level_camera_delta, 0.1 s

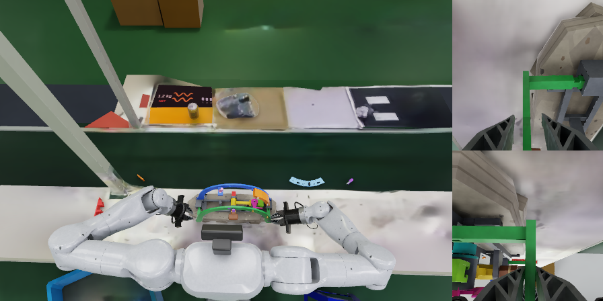R 174 1230 387, -87 50 2, -2 0 -100, 7. L -180 1192 396, 50 86 0, 1 -1 100, 22. Camera 1317, -2 85 53, 100 2 0

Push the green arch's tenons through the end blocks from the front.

R500500500500500500493 L507512497499501500501
